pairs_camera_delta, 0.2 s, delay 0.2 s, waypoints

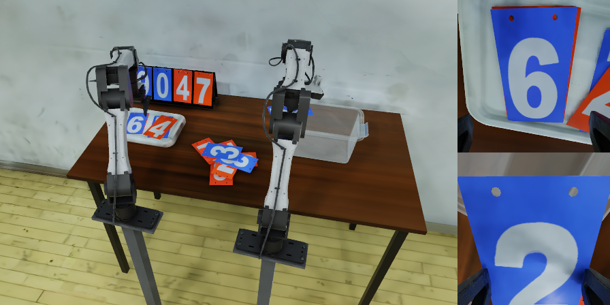R 208 -148 1252, 3 60 80, 22 78 -59, 74. L -377 -159 1448, -8 75 65, 100 8 3, 97. Camera 943, 0 -74 -68

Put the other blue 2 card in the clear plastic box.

R: position x=+66 y=-4 z=+23 rotation rx=+1.8 ry=+10.9 rz=+10.7 grip=-3 | L: position x=+0 y=+0 z=+0 rotation rx=-0.1 ry=-0.1 rz=-0.3
